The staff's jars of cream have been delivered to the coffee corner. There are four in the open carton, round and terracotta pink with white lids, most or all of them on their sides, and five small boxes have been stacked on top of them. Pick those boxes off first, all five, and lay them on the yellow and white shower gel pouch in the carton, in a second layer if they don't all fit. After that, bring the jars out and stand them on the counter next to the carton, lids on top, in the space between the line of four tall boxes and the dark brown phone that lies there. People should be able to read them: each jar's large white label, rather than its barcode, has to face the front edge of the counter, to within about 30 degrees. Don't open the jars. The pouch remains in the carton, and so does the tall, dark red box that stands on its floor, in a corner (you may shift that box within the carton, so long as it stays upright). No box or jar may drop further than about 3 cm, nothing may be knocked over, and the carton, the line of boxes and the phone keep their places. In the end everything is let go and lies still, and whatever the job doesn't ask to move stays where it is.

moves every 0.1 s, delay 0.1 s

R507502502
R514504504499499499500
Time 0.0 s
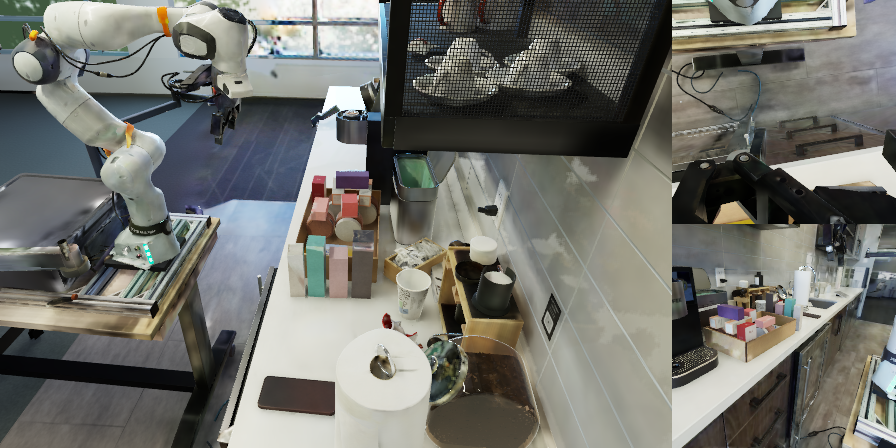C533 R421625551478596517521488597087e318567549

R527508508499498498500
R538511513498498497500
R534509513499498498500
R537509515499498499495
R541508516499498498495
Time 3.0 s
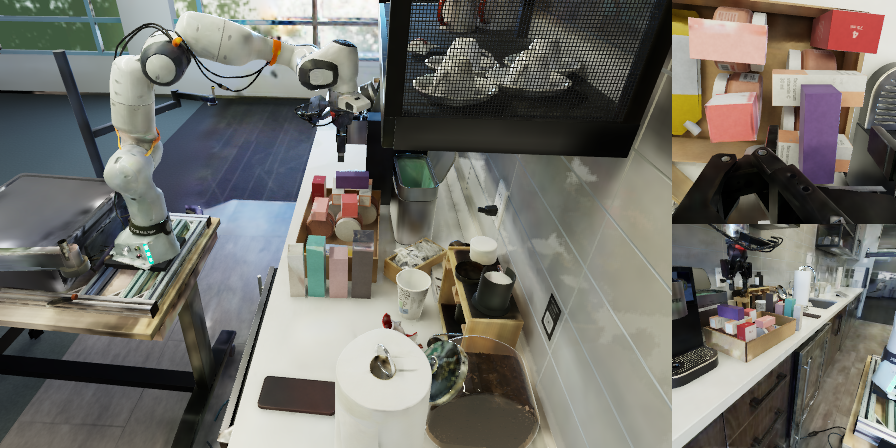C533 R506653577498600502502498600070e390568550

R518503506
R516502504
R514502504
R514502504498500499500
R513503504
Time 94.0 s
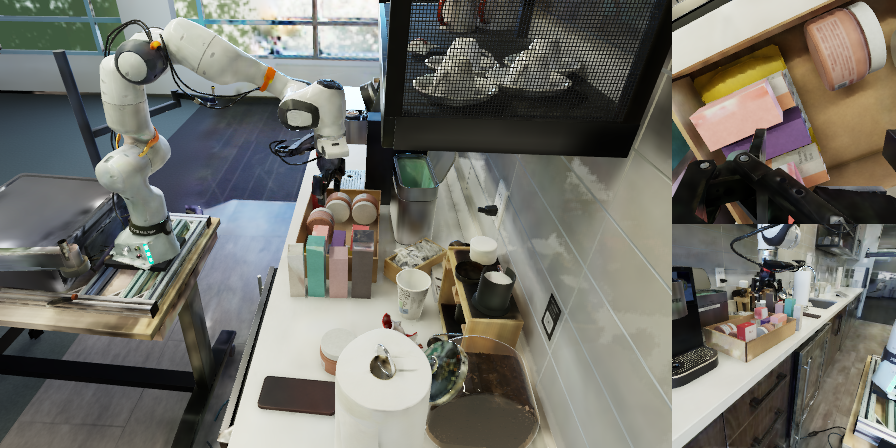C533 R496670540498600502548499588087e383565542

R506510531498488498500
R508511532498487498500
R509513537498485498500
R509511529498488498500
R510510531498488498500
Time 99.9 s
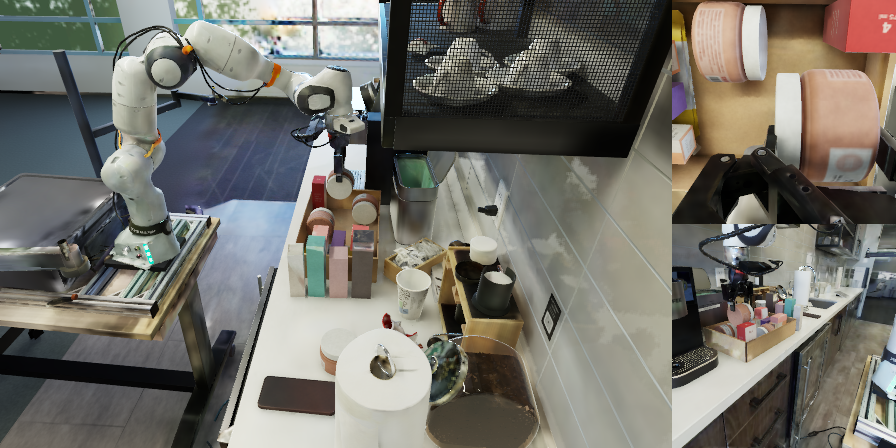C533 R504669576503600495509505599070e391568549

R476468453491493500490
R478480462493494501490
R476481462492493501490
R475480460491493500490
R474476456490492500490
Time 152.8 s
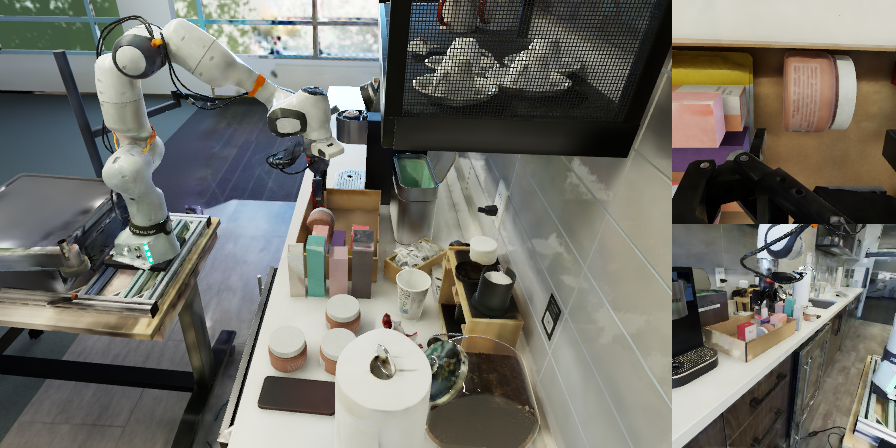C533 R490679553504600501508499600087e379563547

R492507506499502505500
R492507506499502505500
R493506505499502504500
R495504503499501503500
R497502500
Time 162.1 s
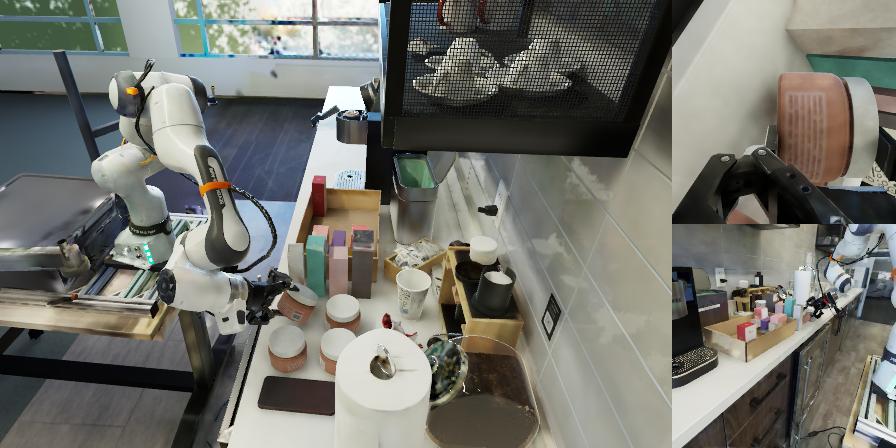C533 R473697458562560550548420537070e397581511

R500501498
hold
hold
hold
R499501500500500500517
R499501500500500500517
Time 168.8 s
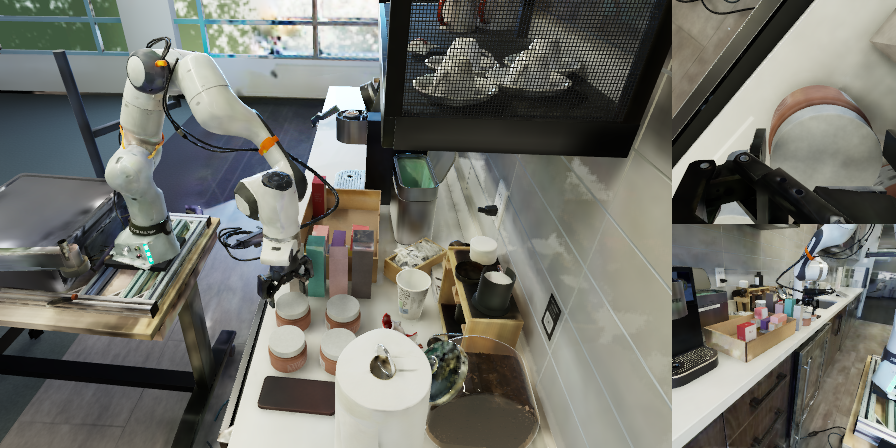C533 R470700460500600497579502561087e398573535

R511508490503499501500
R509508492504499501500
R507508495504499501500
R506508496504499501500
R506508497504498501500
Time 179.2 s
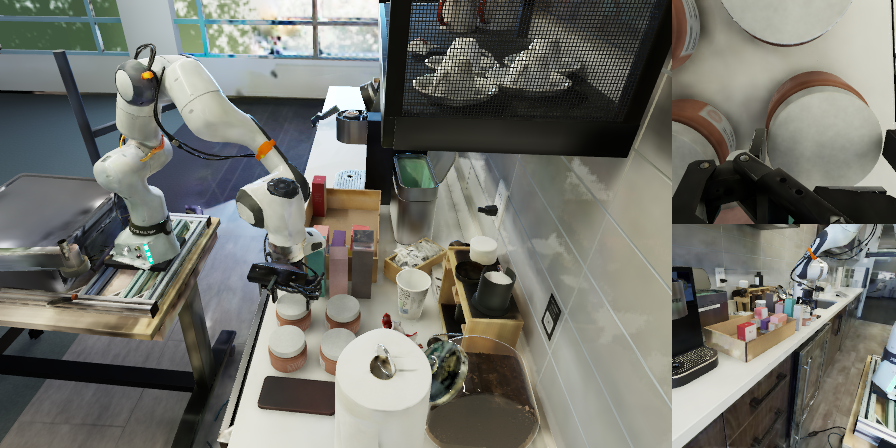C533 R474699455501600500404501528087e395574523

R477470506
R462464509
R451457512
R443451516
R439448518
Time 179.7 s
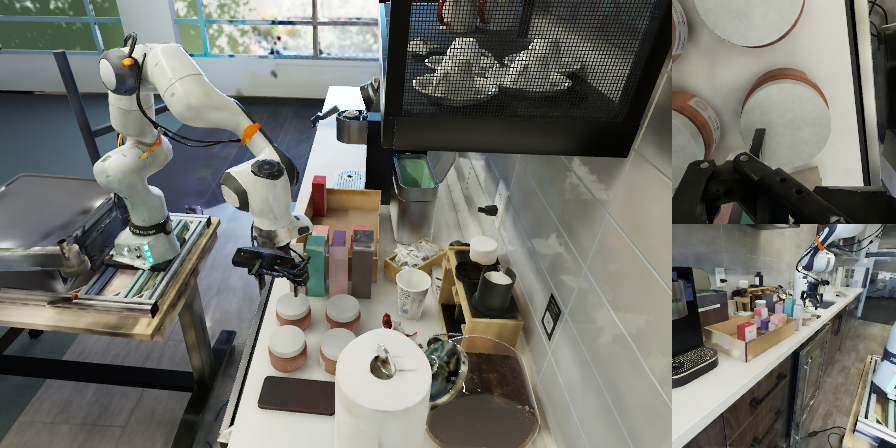C533 R465687456501600501404500528087e385568527

R441450518
R445454517
R456464514
R465472510
R478484506
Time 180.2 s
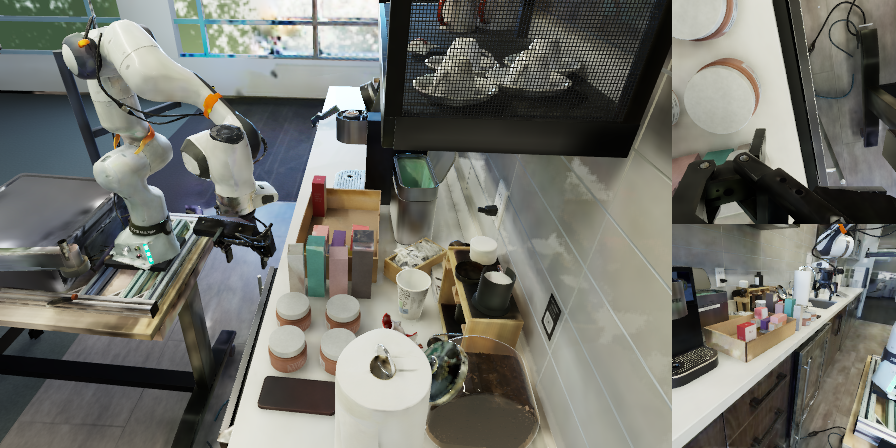C533 R447671462501600502404501526087e363560534

R488492502498501502500
R494497499498502502500
R497499496498502503500
R498499495498502503500
R498499495498502502500
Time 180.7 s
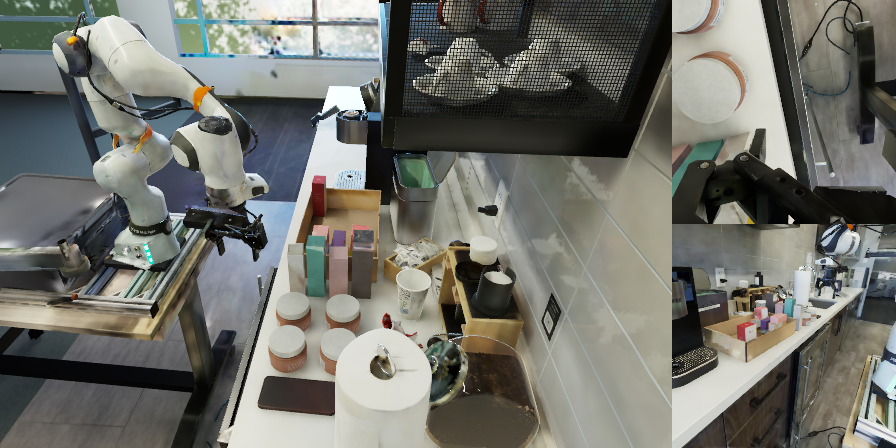C533 R443668464502600502403501526087e357560537

R499498496498502502500
R500498497
R501498498
R502498499
R502498499
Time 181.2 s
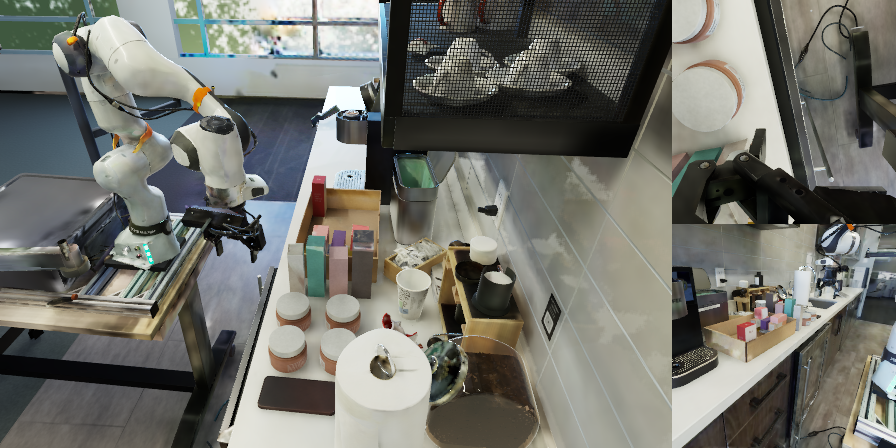C533 R442668463500600500404500528087e357560537

R502499499
R502500500
hold
hold
hold
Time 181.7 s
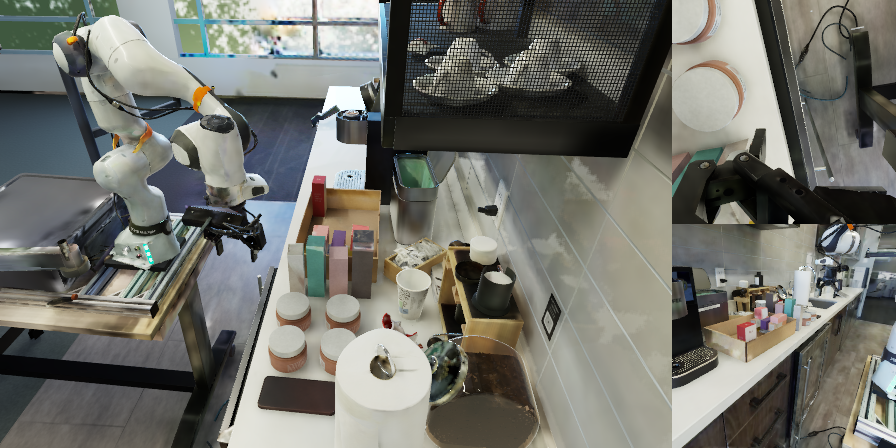C533 R442667463500600500404500528087e357560537

hold
hold
hold
hold
hold
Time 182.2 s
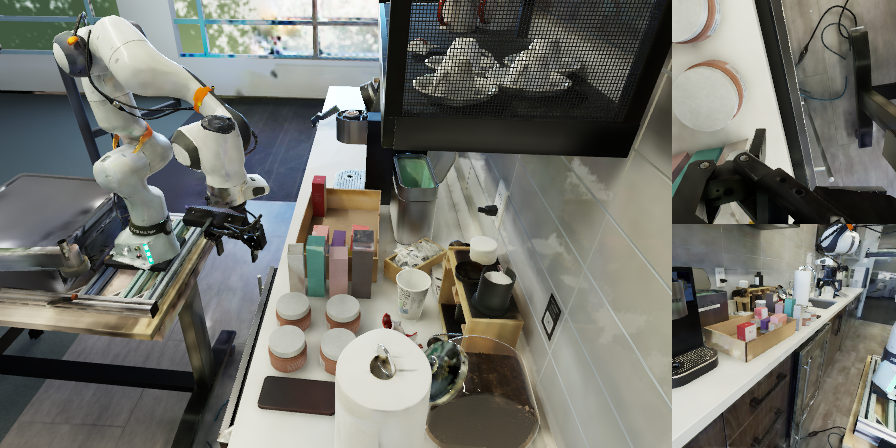C533 R442668463500600500404500528087e358560537

hold
hold
hold
hold
hold
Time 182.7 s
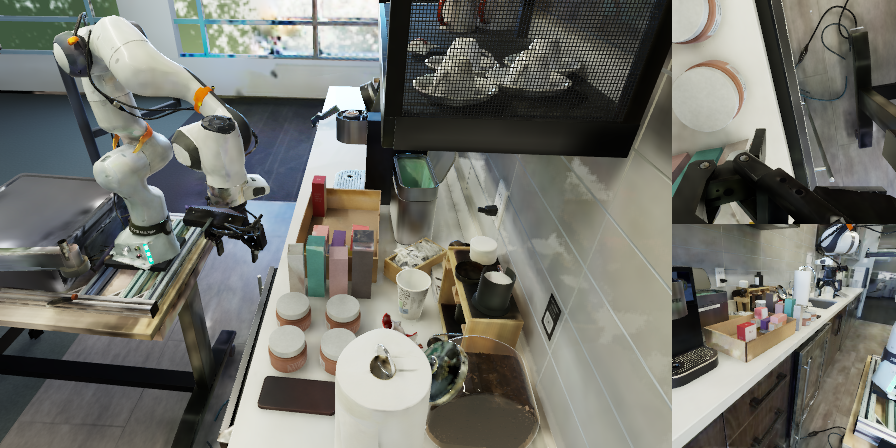C533 R442668463500600500404499528087e358560537

done
